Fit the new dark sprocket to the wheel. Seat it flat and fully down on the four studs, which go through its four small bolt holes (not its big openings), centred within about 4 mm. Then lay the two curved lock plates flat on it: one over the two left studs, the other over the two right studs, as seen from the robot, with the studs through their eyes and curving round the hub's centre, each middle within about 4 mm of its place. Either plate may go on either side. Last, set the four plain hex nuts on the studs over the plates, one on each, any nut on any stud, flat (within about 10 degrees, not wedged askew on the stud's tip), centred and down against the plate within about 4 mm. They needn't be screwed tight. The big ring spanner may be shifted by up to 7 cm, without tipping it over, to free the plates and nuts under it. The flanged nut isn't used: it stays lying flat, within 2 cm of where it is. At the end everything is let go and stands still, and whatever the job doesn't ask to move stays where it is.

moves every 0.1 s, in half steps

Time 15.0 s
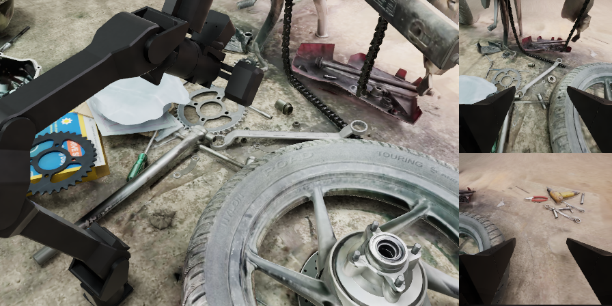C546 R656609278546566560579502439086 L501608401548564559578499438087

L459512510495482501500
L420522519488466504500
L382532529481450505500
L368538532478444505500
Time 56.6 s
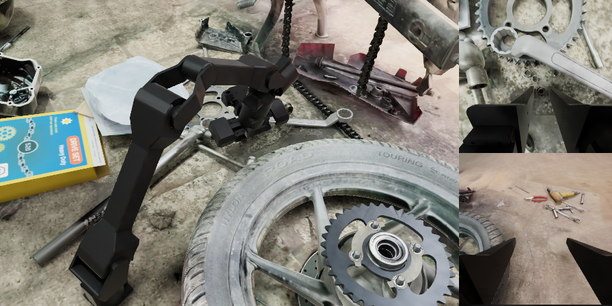C546 R656609278546566560579502438086 L507673431483593533588500547025

L497508501499500502495
L498504499499500502495
L500502500500500500492
L500502500500500500492
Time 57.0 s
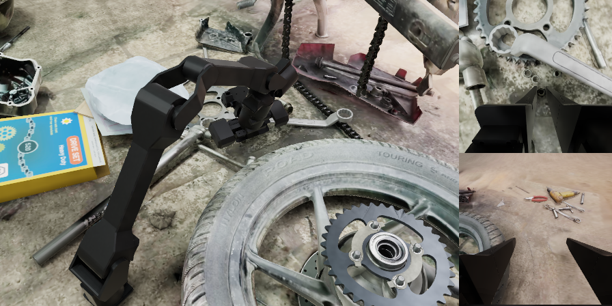C546 R656609278546566560579502438086 L507674431482593533588500547014

L500502500500500500494
L500500500500500500495
L500500500500500500495
L500500500500500500495
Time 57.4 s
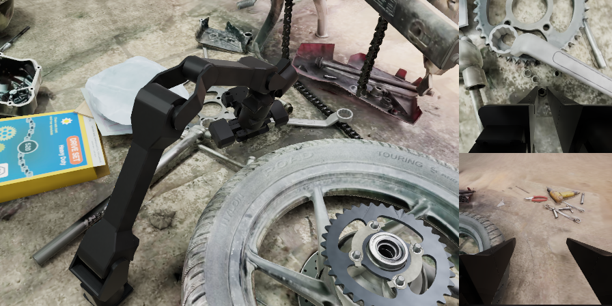C546 R656609278546566560579502438086 L507674431482593533588500547011

L500500500500500500506
L505468484
L510436469
L518404450500504500500
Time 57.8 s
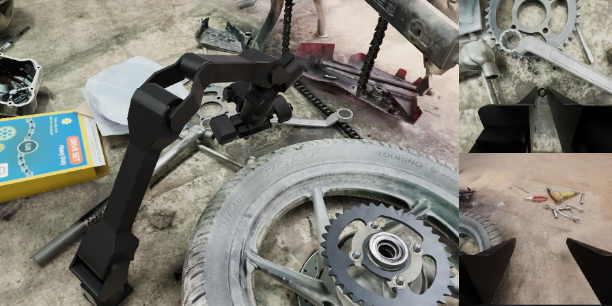C546 R656609278546566560579502438086 L508666427482593533589501546011

L523392439500506500500
L531400423500524500500
L535412411503540499500
L539432402502556501500
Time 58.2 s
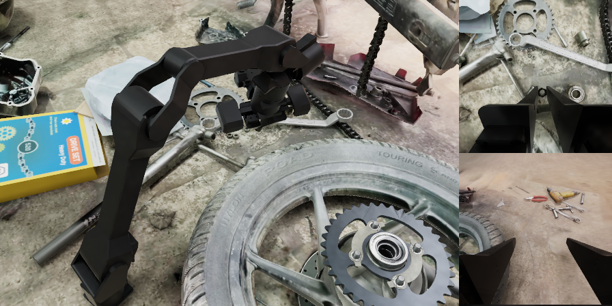C546 R656609278546566560579502438086 L515647411490593536596500528011

L539446397500564500500
L540454396500568500500
L539454397502568501500
L539454397502568501500
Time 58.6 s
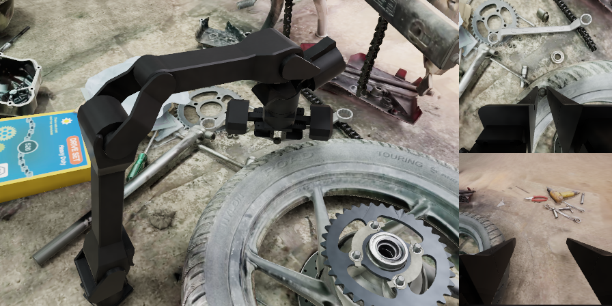C546 R656609278546566560579502438086 L523637391507593537598500482011

L539454397500568500500
L539456397500568500500
L540456396500568500500
L541456394502568501500
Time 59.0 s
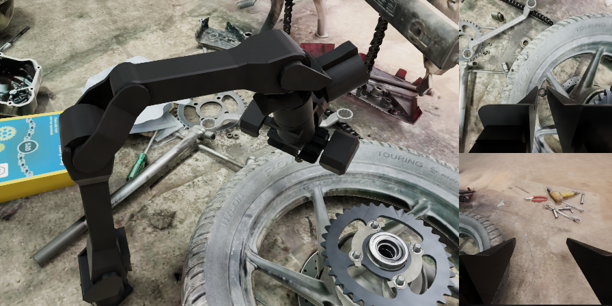C546 R656609278546566560579502438086 L530629372521593531582500443011

L540456391502568501500
L544470386501564498500
L546480378501564498500
L545500375500558500500
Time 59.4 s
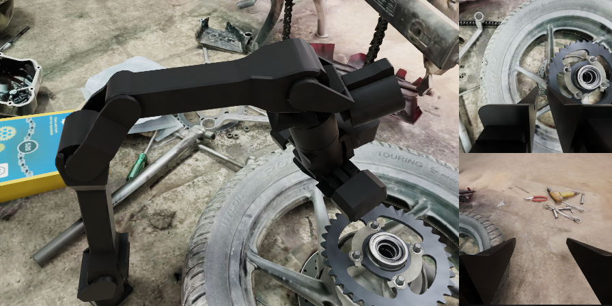C546 R656609278546566560579502438086 L540623346534593517544500410011

L546510378500552500500
L538524399500540500500
L531528418500532500500
L516520458500518500500
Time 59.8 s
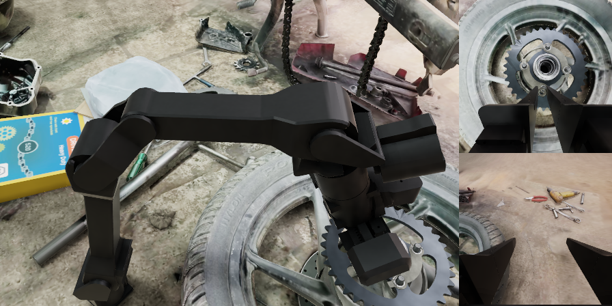C546 R656609278546566560579502438086 L547627327537593507519500402011

L504508486500506500500
hold
hold
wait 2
L502508501
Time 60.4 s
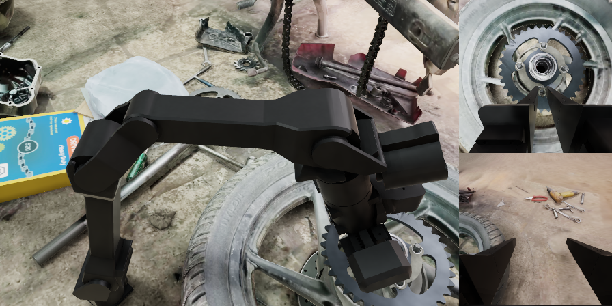C546 R656609278546566560579502438086 L547628327537593506518500402011

L500516500
L500516500
L500512500
L500510500
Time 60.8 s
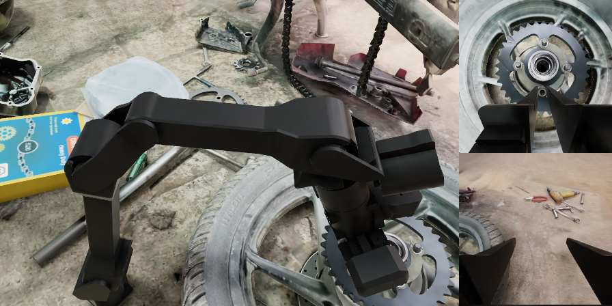C546 R656609278546566560579502438086 L547631327537593506518500402011

L500510500
L500510500
L500510500
L500508500
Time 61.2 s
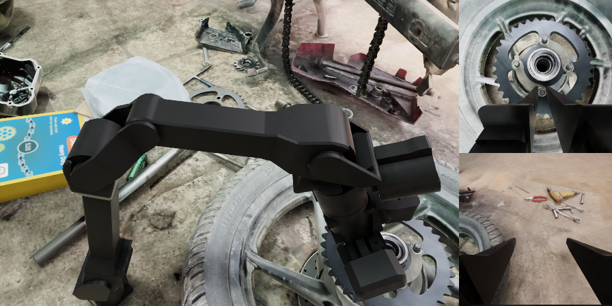C546 R656609278546566560579502438086 L547633327537593506518500402011

hold
hold
hold
L500498500500500500514
L500498500500500500510
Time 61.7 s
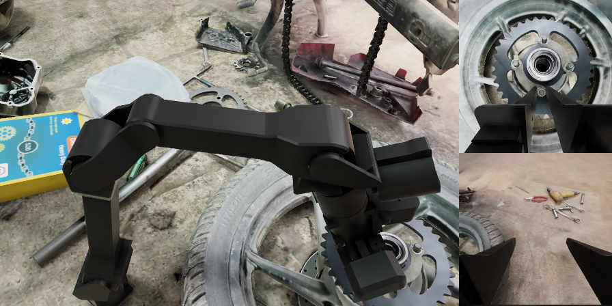C546 R656609278546566560579502438086 L547633327537593506518500402021

L500498500502500501505
L500498500500500500495
L492466516500490500506
L488436530500480500500
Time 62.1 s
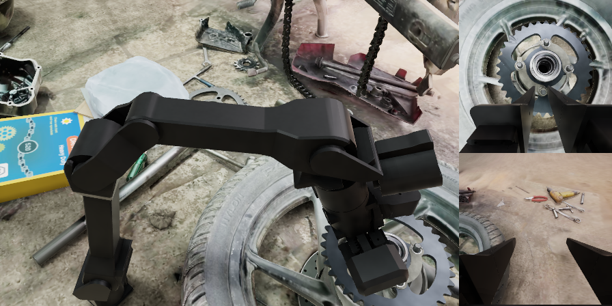C546 R656609278546566560579502438086 L546629329536593508522500402021

L474448566500456500506
L462480597500436500505
L456502611499426502507
L455502608498428499500
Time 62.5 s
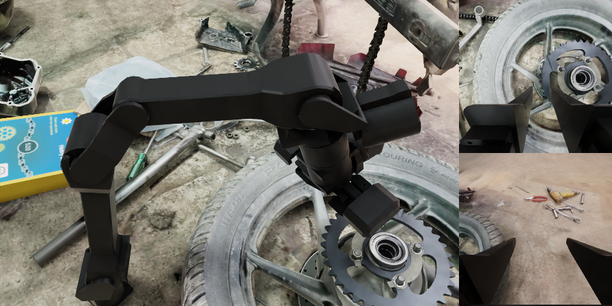C546 R656609278546566560579502438086 L539624347530593523560500420029

L455510608498428499505
L454518610499428502500
L453526612499428502500
L454534610499428502500
